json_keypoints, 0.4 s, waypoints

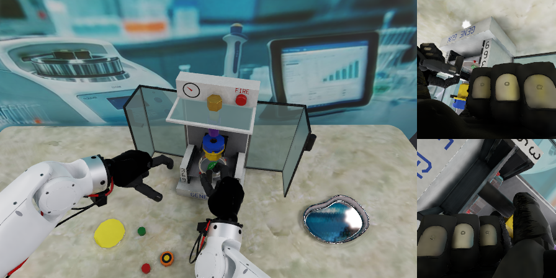R 523 -22 116, 79 61 2, -61 79 2, 23, tips -35 -109 211, -35 -154 209, -15 -109 143, -2 -110 132, 8 -111 124. L 479 119 134, -12 -66 -74, 98 -19 0, 78, tips -53 80 210, -53 182 210, -10 112 139, 3 112 130, 13 114 120. Camera 74 -14 715, 70 0 -72, -1 -100 0
{"right": {"points": [428.0, -94.7, 112.8, 536.4, -38.8, 115.2, 509.9, -4.5, 115.9], "thumb": [-34.7, -109.2, 211.1], "index": [-34.8, -153.5, 209.4], "middle": [-15.4, -109.2, 142.9], "ring": [-2.3, -109.7, 132.0], "little": [8.5, -111.4, 123.7]}, "left": {"points": [493.7, 197.6, 222.9, 527.1, 109.6, 133.9, 430.8, 127.7, 133.7], "thumb": [-53.3, 80.0, 209.9], "index": [-53.2, 181.6, 209.6], "middle": [-9.7, 111.6, 139.3], "ring": [2.6, 112.3, 130.2], "little": [12.9, 113.6, 119.6]}}

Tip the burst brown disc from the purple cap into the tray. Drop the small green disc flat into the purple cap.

{"right": {"points": [424.8, -95.6, 114.1, 535.0, -42.3, 116.7, 506.0, -4.0, 117.5]}, "left": {"points": [491.4, 199.5, 221.5, 525.1, 111.8, 132.5, 429.6, 129.0, 132.2], "thumb": [-53.3, 79.8, 209.9]}}
